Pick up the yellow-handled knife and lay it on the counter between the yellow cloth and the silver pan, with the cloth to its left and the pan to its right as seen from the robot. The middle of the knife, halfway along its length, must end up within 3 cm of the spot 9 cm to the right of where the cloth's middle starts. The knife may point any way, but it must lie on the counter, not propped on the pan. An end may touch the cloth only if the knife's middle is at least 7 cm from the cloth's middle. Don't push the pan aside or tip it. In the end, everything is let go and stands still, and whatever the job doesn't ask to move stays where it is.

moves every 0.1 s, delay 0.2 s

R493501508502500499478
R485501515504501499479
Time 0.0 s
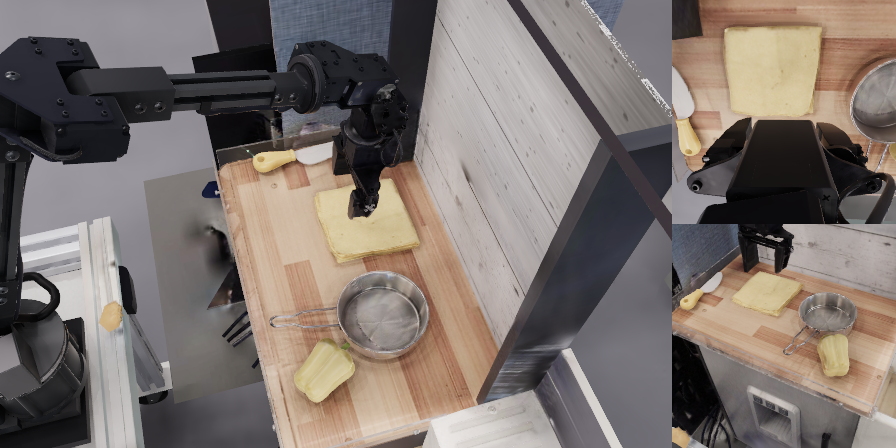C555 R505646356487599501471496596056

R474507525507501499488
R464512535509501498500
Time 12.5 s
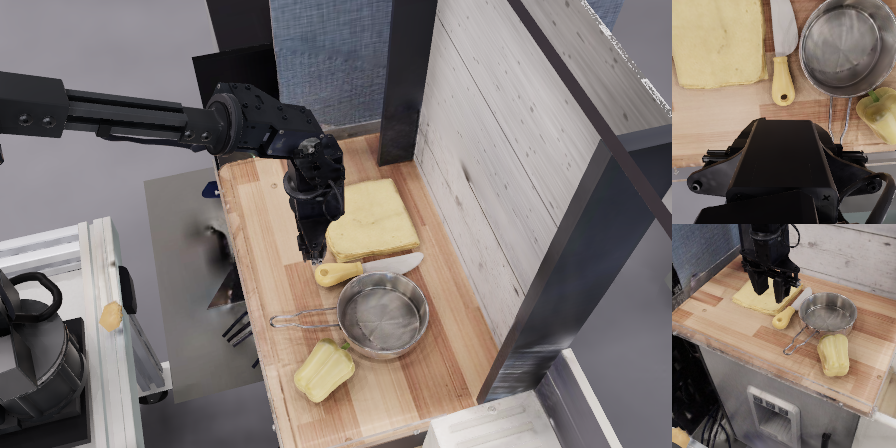C555 R495647340501600499480501598033

hold
hold
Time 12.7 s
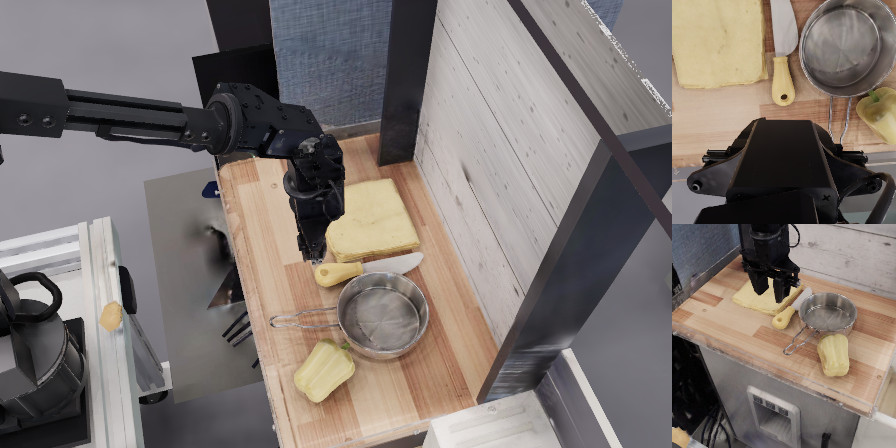C555 R495647340501600499480501598033

hold
hold
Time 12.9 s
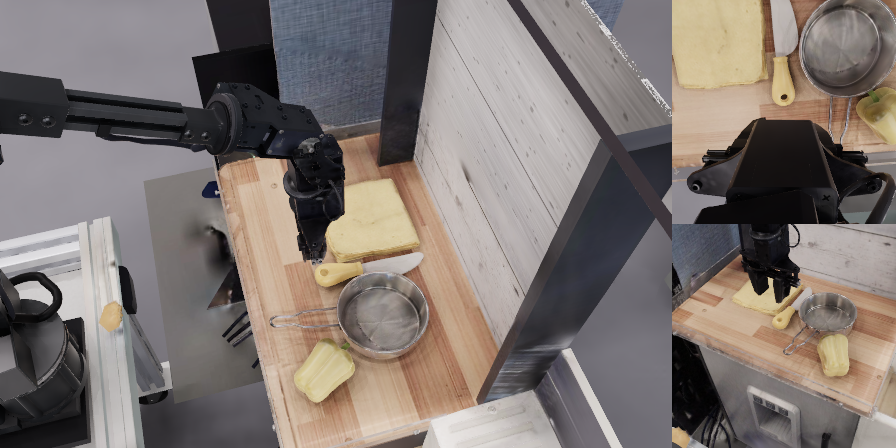C555 R495647340501600499480501598033

hold
hold
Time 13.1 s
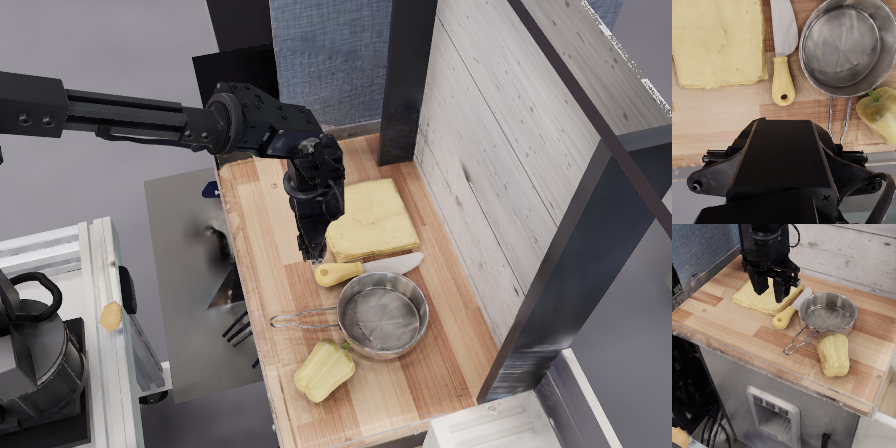C555 R495647340501600499480501598033

done
